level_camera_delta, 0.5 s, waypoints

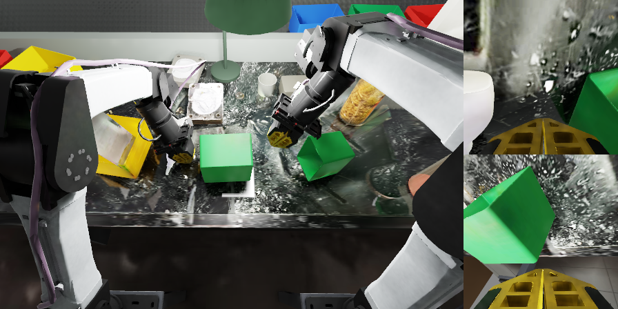R 96 409 270, -44 89 -15, 84 34 -42, 0. L -121 528 292, 36 89 -28, 93 -34 13, 0. Camera 553, 0 87 50, 100 0 0

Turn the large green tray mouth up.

R490575515499470502500 L501499494496499499500
